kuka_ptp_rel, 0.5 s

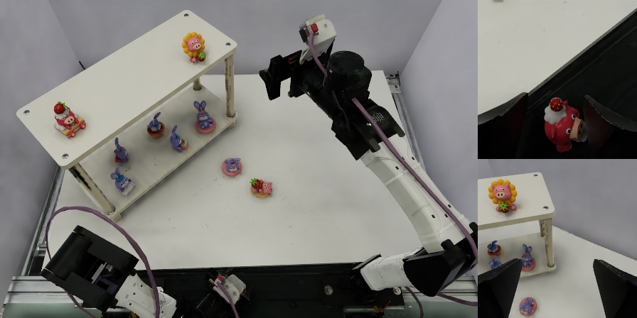R joints 30 80 90 -16 -1 0, 384 -84 418, 86 50 -9, 50 -87 1, 82. L joints -117 91 22 23 -71 -43, 23 12 35, 75 -62 -24, -65 -76 -5, 64. Camera -165 9 952, 51 0 -86, -1 -100 0

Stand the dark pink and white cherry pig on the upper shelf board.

R: GRIP(83.2)
L: PTP_REL {A1 -0.20, A2 -0.01, A3 0.19, A4 -0.68, A5 -0.29, A6 -0.52}
